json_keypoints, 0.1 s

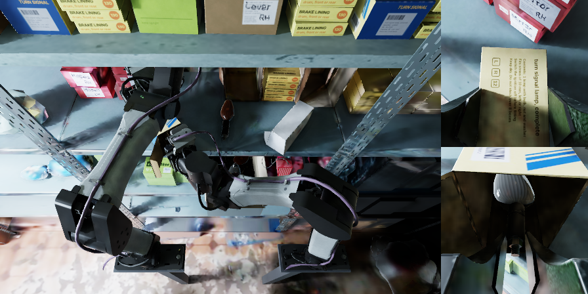R 286 182 25, 81 58 -6, 59 -81 0, 22. L 376 247 100, 68 53 -51, 62 -78 0, 72. Camera -119 41 679, 52 -1 -85, 0 -100 1
{"right": {"points": [188.9, 112.2, 32.4, 273.6, 199.5, 25.1, 298.4, 165.1, 25.3]}, "left": {"points": [295.3, 182.8, 160.5, 405.0, 210.8, 99.7, 347.9, 283.1, 99.7]}}

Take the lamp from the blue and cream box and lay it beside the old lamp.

{"right": {"points": [171.5, 99.7, 34.3, 262.9, 177.7, 25.3, 274.6, 161.4, 25.4]}, "left": {"points": [295.3, 179.0, 155.7, 392.1, 219.4, 91.9, 360.9, 261.2, 92.3]}}
